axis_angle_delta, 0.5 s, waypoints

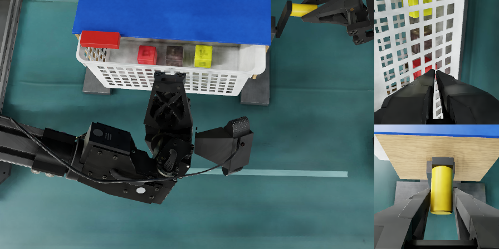R 216 -188 206, 1 77 -64, 100 -3 -2, 19. L 83 34 154, 78 -5 -63, -63 2 -78, 0. Camera -130 2 690, 29 2 -96, 2 -100 -1

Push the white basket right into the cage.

right position: 0.3 -0.1 0.0; rotation: -0.26 -0.91 -0.32 0.8; gripper: 0.0
left position: 5.9 -0.2 -0.8; rotation: 0.38 -0.89 0.24 1.7; gripper: 0.0
